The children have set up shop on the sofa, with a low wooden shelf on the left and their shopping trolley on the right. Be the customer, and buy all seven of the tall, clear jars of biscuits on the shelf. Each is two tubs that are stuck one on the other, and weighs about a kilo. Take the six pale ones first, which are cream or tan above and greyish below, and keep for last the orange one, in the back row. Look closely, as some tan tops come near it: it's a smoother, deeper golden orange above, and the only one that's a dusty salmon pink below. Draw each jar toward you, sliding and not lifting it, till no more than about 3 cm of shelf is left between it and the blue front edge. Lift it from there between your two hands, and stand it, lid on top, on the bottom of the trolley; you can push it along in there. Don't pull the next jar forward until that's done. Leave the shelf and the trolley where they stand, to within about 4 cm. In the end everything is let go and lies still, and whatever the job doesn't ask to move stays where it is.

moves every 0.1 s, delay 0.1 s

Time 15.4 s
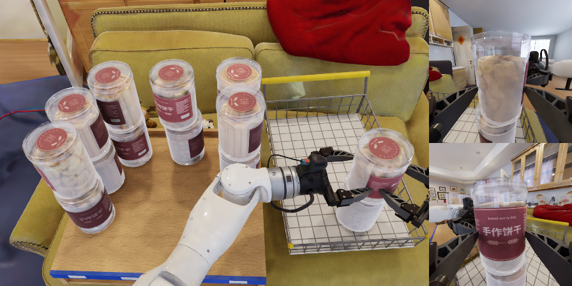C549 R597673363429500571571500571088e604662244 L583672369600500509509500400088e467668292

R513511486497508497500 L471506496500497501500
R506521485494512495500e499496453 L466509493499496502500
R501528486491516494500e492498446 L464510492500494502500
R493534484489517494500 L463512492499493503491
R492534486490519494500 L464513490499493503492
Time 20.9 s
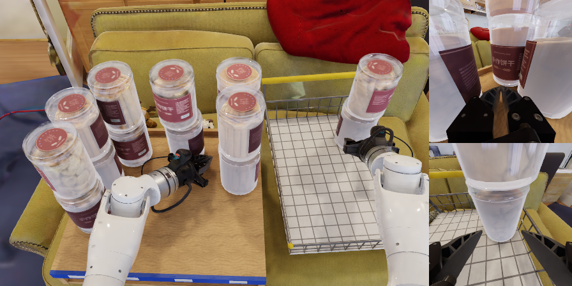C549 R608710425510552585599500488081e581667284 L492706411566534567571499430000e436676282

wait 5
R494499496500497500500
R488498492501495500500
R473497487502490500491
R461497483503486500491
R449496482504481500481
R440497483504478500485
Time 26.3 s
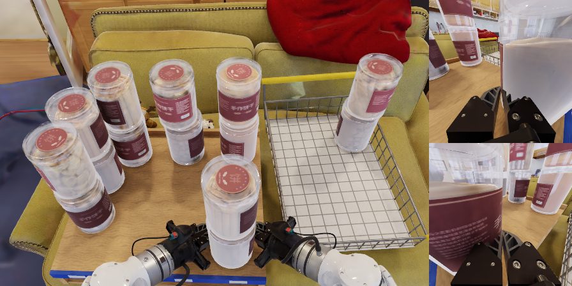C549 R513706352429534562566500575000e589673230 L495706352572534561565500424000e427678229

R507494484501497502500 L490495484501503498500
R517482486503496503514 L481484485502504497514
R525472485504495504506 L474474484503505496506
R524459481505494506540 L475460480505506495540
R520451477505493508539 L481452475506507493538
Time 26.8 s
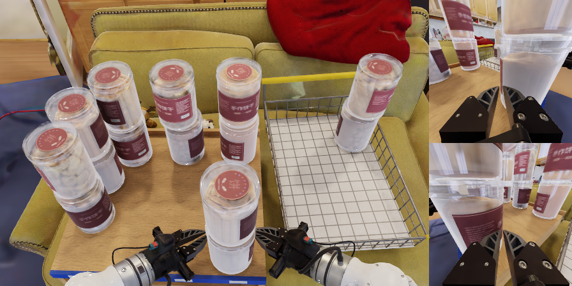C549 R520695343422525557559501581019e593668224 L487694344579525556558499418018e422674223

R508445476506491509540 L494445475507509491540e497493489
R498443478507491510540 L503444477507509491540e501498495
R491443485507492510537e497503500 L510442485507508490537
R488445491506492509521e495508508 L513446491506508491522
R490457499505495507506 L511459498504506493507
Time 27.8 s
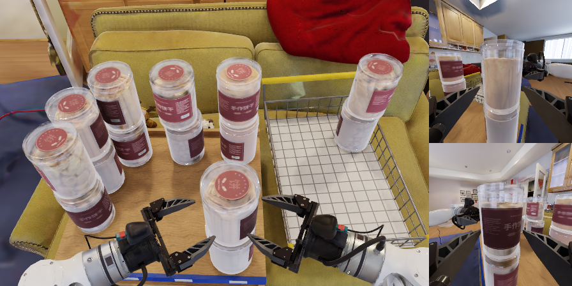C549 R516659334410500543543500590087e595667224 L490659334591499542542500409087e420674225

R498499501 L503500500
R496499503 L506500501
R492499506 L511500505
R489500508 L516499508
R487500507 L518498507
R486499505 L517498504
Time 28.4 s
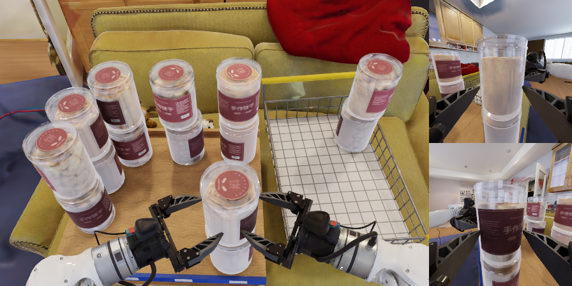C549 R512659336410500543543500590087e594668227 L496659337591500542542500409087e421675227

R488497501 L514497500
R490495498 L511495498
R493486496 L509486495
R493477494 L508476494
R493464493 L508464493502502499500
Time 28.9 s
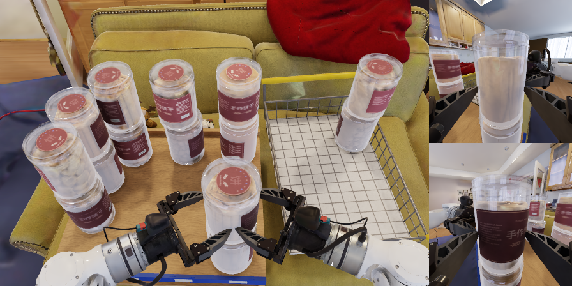C549 R510657338411502545545501589088e594669229 L498657338590502544544498410088e422677230

R493458493502498501500 L508457493502503499500
R493464493502497501500 L508464492503503499500
R493472492503497501500 L507472492503503499500
R493484492502497501500 L507484491502503499500
R493489492502497501500 L508489491502503499500
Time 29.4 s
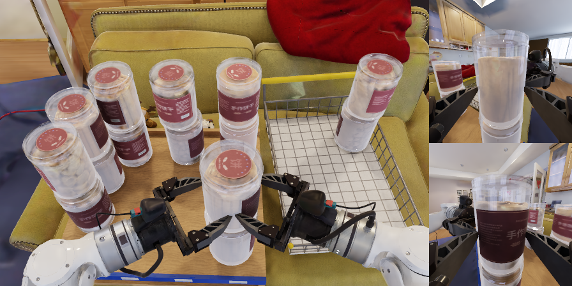C549 R510646339411502546546501589088e596669232 L498646339590502544544499410088e421677233

R493492492501497501500 L508492491501503499500
R493493491501497501500 L508493491501503499500
R493493491501497501500 L508493491502504498500
R493493491501497501500 L508493491502504498500
R493493491501497501500 L508493491501503499500
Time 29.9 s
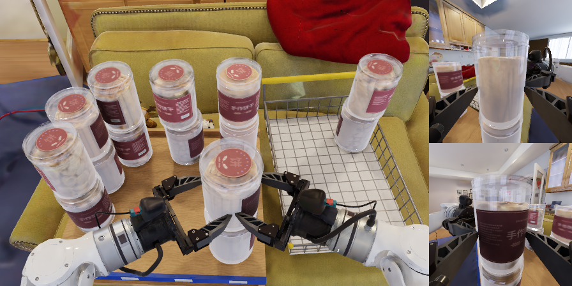C549 R510646339411502546546501589088e596669232 L498646339590501545545499410088e421677234

R493493491502497502500 L508493491501503499500
R493493491502497502500 L508493491501503499500
R493493491501497501500 L507493491501504498500
R493493492501497501500 L507493491501504498500
R493493492501497501500 L508493491502503499500
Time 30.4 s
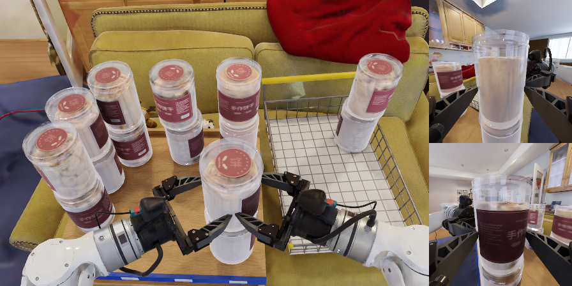C549 R510646339411502546546501589088e596668232 L498646339590501544544499410088e421677234

R493493491501497501500 L508493491502503499500
R493494491501497501500 L508493491501503499500
R493493491501497502500 L508493491501503499500
R493493491501497502500 L508493491501503499500
R493493491501497502500 L507493491502504498500
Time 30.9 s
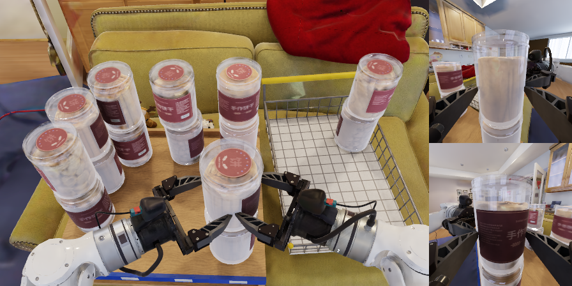C549 R510646339411502546546501589088e596668232 L498645339589502545545499411088e421677234

R493493492501497501500 L507493491502504498500
R493494492501497501500 L508494491501503499500
R493494492502497501500 L508494491501503499500
R493494491502497502500 L508494491501503499500
R493494491501497502500 L508494491501503499500
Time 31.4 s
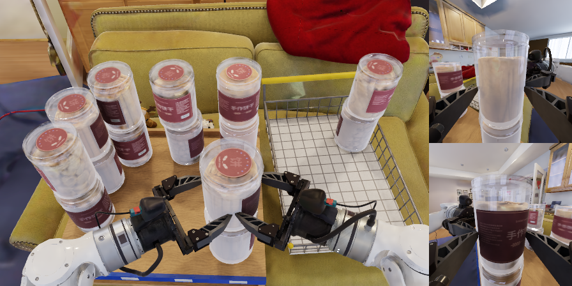C549 R510645339411502546546500589088e596668232 L498645339589501545545500411088e421677234

R493494492501497501500 L507494491501503499500
R498494494 L512494494501504499500
R503494496501498501500 L517494496501505498500
R516494501501500501500 L531494502501507498500
R526494505501502502500 L541494506501508499500
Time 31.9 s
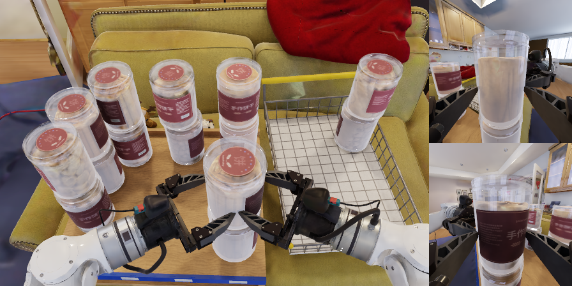C549 R514646340412502547547501588088e597668232 L503646341590501543543499410088e422678240

R537493510501503502500 L552493511501509499500
R543493513501504501500 L558492514501510498500
R546492515502505501500 L561492515501511498500
R547492515502505501500 L561492516501511499500
R547493516502504501500 L562492516501511499500
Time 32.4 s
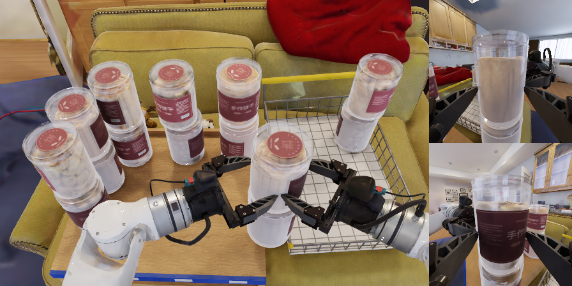C549 R539646349418502558558501582088e599666231 L527646351595502532532499405088e430680261

R547493517502504501500e504498510 L562492516501511498500
R546494517502505501500e504499511 L561493516502510498500
R545497517502505500500 L560495516502510498500
R545502517502504500500 L559500516501510499500
R544506518501504500500 L559503515501510499500
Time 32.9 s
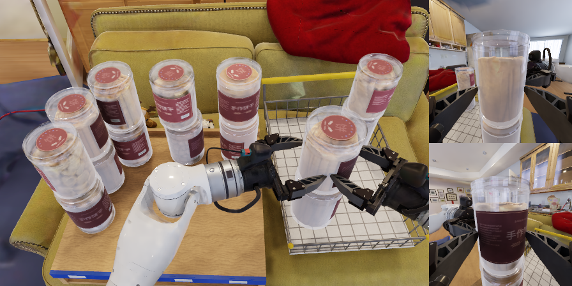C549 R566647359426501567567501574088e601664235 L555648363598501519519499402088e445676282

R537513515501504500500 L551510512501509499500e537483528
R529518512501503500500 L544515509501508499500
R516527507 L530523503500506498500
R506531503e493508507 L520527498500504498500
R498532500e491510505 L512528494500503499500
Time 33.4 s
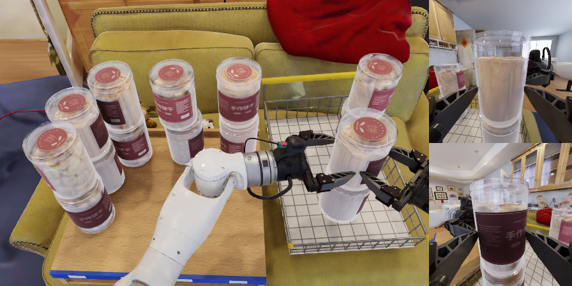C549 R581660365430502572572501570088e602664239 L570661369599501511511499401088e457670292

R495528499 L509525493
R493522498 L507518492501502498500
R493518497 L507515492
R497510498 L505507494
R500507498 L503504496
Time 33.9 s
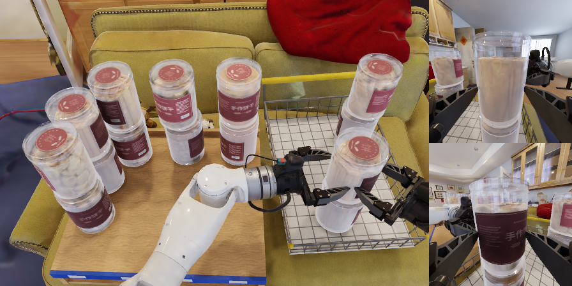C549 R582673365430501572572501570088e600667240 L571674369599502511511499401088e458671291

R505502495 L495498497
R510502491501500500500 L488498498
R514509488498504497500e506492482 L476500498
R515514486496507495500e505492473 L469503496499498501500
R508526485492510493500 L463506494499496502500
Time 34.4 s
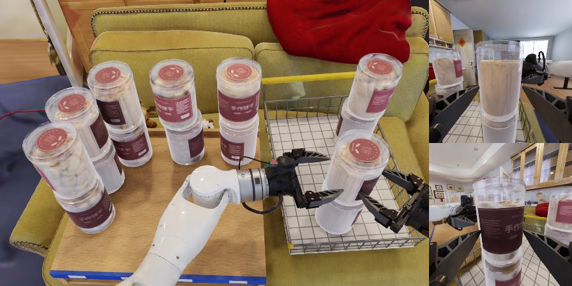C549 R586676361433504574574500567088e599666235 L563673368600500510510500400088e453673289

R504535487490513491500 L460506492500496501500
R497540487488514491500 L457508492499496502491
R494540489487515491500 L457509491499496502491
R490540492487516492500 L457508491500495502486e479510472
R488539494487516493500 L457509491499495502490e480509471
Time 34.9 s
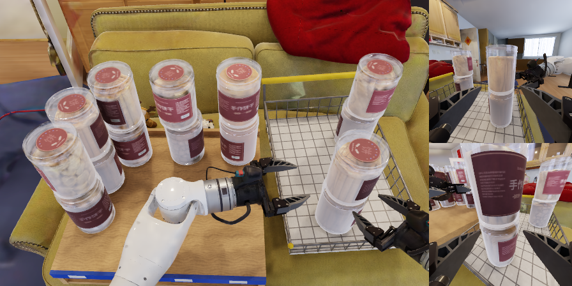C549 R587696357458530586590500544088e594666220 L543675365599503517517501401076e440678278

R485538497487514494500 L457508491499495501485
R485537501487513495500 L456509490499495502490
R485529508490510497495 L457510489499495502485
R486521515494508498495e485517515 L457509489499495502489
R490511520497504499495e489516520 L457509489499495502484
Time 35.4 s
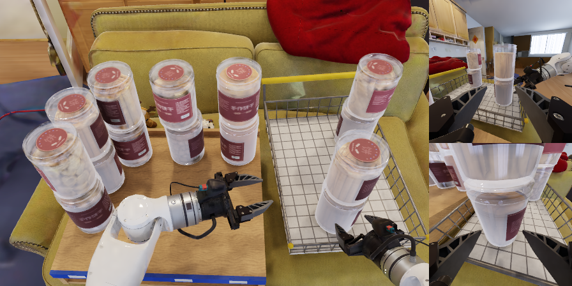C549 R582714359481551584597500523084e586670219 L522679361597506525525500403052e429680265

R490505523 L457509489499494503489
R493501525 L458509489499494503484
R492500524 L457510489498495502489
R492500524 L457510488498495502483
R493499525 L457510488499494503488e489496472
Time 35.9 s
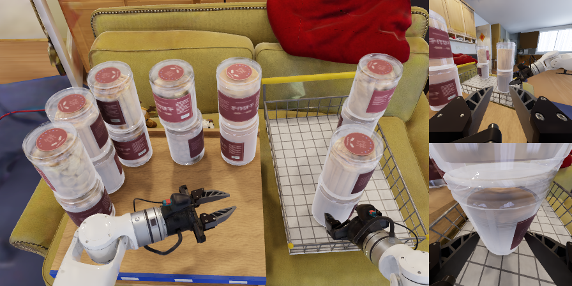C549 R577716370481552583598501522082e584675229 L501682357594510534534500406027e419678253

R493498525 L458509488499495502484e491495473
R493498525 L457509489499495502489
R493498525 L456509490499494502490
R493498525 L457509489498494502495
R493498525 L458509489498495502493
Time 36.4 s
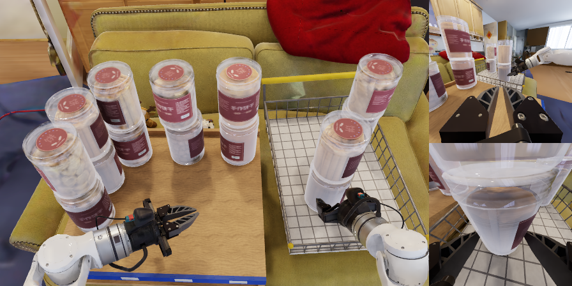C549 R574716382481552583598500522083e584678241 L480686352590513543543500410004e413674241

R493497525 L457508489499495503500
R493497525 L456509491499495503500
R493497525 L456509491498495502500
R493497525 L456508493498495502500
R492497525 L456508493498495502500
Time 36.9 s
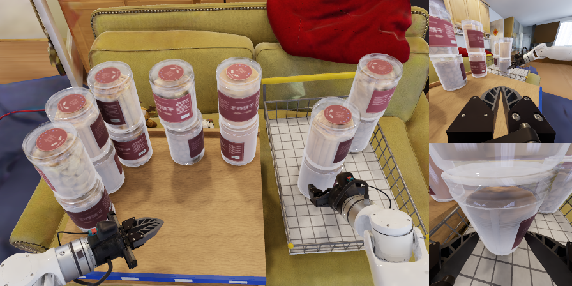C549 R571716393481552583598501522083e582678253 L459689348585517549550500413000e409670234

R492497526 L455508494498496502500
R492497526 L455508494499496502500
R493497525 L455507496499495502500
R493497525 L456507497498495501500
R493497525 L455506498498495501500
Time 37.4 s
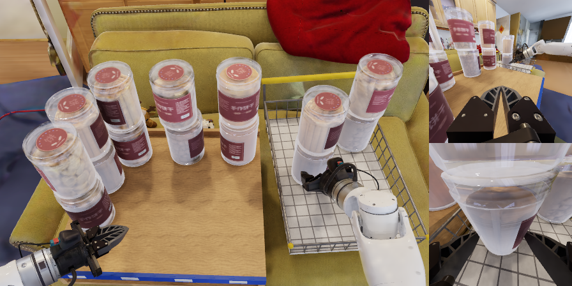C549 R568716405481552583598501522083e579677264 L437692347581520555556500417000e404666232

R493497526 L455506499499495502500e482484502
R492497525 L455505501499496502500e480482504
R492497525 L456509500497496502500
R493496525 L456509503498495502500
R493497525 L456506506499495502500
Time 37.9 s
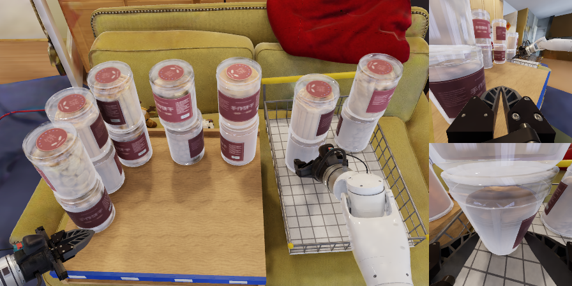C549 R565715417481552583598501522083e576674276 L416696347576524560562499422000e398660236

R493497525 L457505509499495502500e484485517
R492497525 L458505511499495502500e483484520
R492498525 L459509514498495502500
R492498525 L462508519498494501500
R492497524 L467506526498493502500
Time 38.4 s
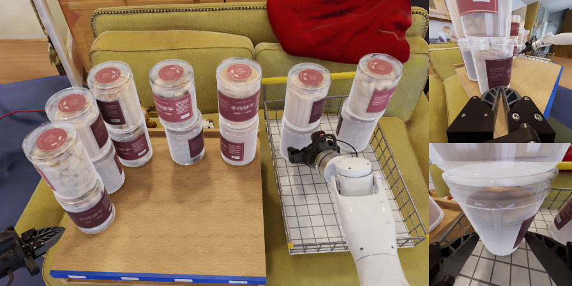C549 R562715429481552583598500522083e572668288 L395700354569528566569499428000e393655246

R492497524 L471506530499493502500
R493497523 L479507536499494502500e498494535
R493497521 L485507540499493501500e500494536
R496495510 L493505541499494502500
R499493500 L499507540498494502500
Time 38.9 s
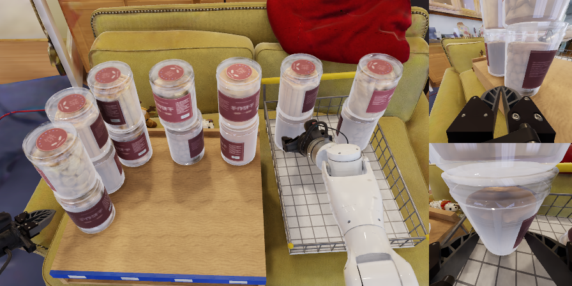C549 R559715438481552583598501522082e568662296 L386704371560532573577500437000e393654261

R503491488 L504505536499495500500
R506490480 L506504530500496500500
R508494481 L504502520
R507497486 L504501512500499500500
R505498493 L501501506
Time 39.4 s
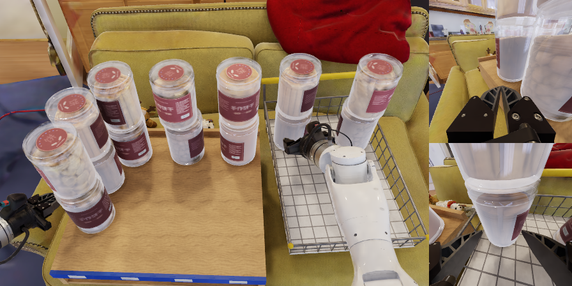C549 R560711431480552583597500523082e570667291 L387706384555534576581500442000e396655270

R504500497 L501501502
R504500499
R504500500
R504500500
R504500500
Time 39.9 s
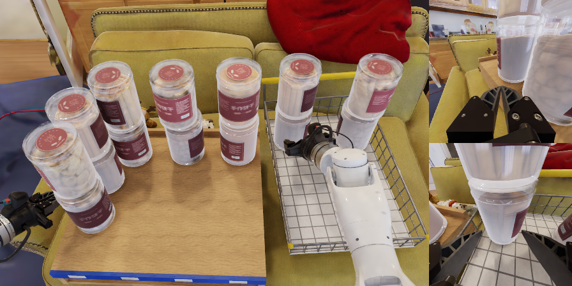C549 R560711430480552583597500523082e571668289 L388707384555534577581500442000e396655271

R503500500
hold
hold
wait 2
R496497495
R491494490501498500500
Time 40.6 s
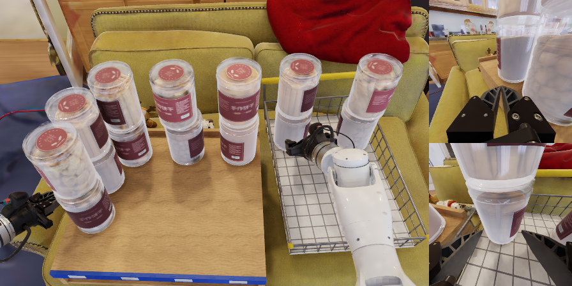C549 R560710430481552583598500522082e572669287 L388707384555534577581500442000e396655271

R479488480502494500490
R471486471502492501490
R459485463503490501478
R452487458503489501483
R445493458503488501474
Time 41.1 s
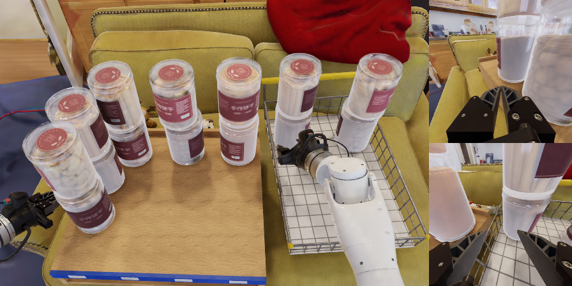C549 R544703416469548582594500535057e573675277 L388707384555534577581500442000e396655271

R441499460502488501482
R439504462502489501474
R437505463502489502482
R437506464502489502478
R438505464502489502486
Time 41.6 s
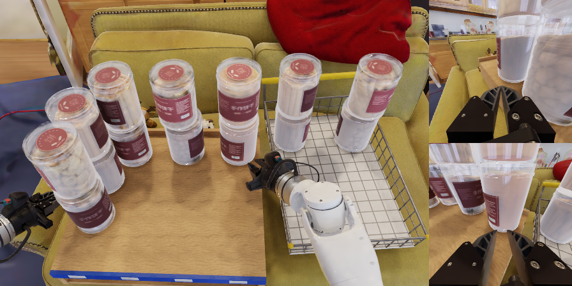C549 R515704398453543577586500552016e570681265 L388707384555534577581500442000e396655271

R438504463502488502490
R438504462502488502500
R438502462503488502495e485506486
R438502461502489502500
R439502462501489503500
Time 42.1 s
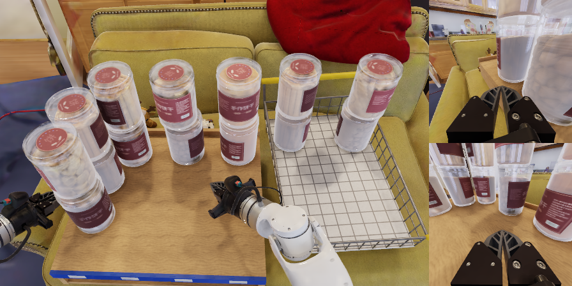C549 R485705381438539568574500567000e564683259 L388707384555534577581500442000e396655271

R440502464502489503500
R449503469502490502500
R456504473501492502500
R471502483501495501500
R480502488500497501500
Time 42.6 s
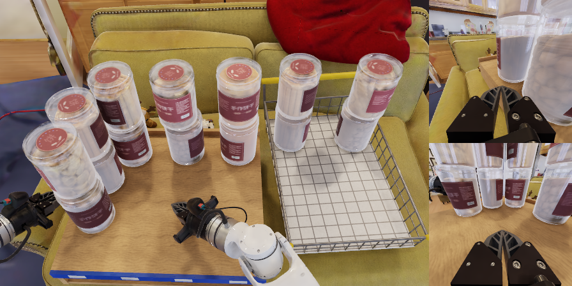C549 R462706368428535560563500577000e559685257 L388707384555534577581500442000e396655271

R491501495
R495500497
R498499499
R498499499
R498499499
R498499499
R498499500
hold
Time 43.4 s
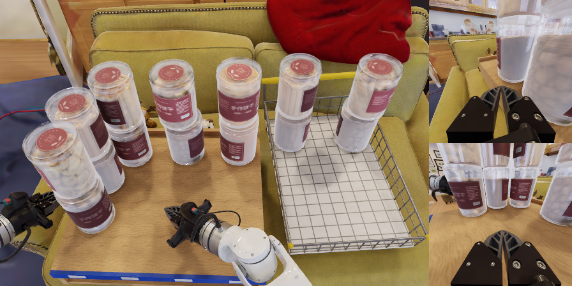C549 R461707367427534559563501578000e558685257 L388707384555534577581500442000e396655271

hold
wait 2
L506499502500502500500
L512499503500504500500
L522499506500507500500
L528498507500510500500
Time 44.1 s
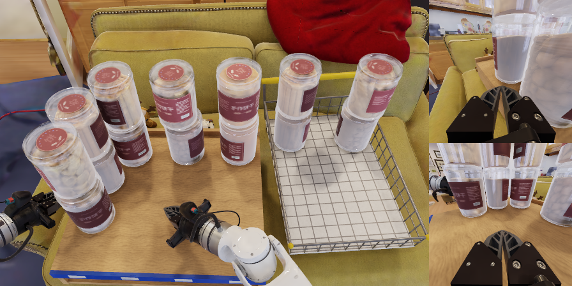C549 R460707367427534559563500578000e558685257 L392707384559534573578499437000e397655271

L527497503501508500500
L522496499501504500500
L523501490
L524502485
L531503480
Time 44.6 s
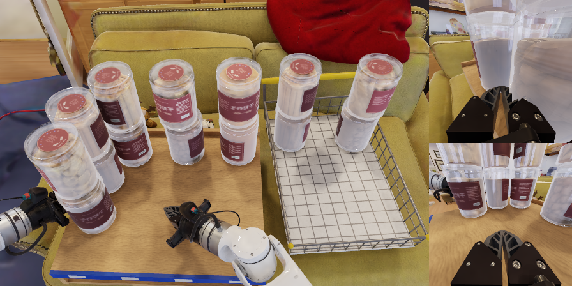C549 R460707367427534559563500578000e558685257 L404705384564533570574500433000e397657267

L534504479
L536505479
L536504480
L536504480
R500500499 L536503480
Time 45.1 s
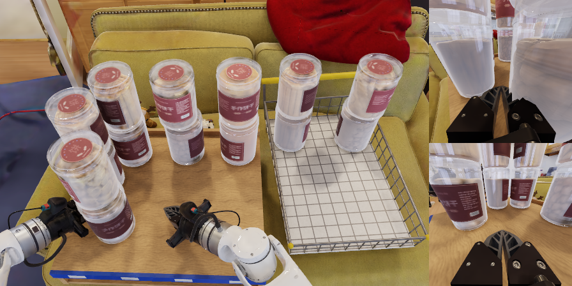C549 R460707367427534559563500578000e558685257 L419706375563534569574500432000e396660250

L537503481
L537503481
L537503481
L536502481
R500501499 L535502483499503500500
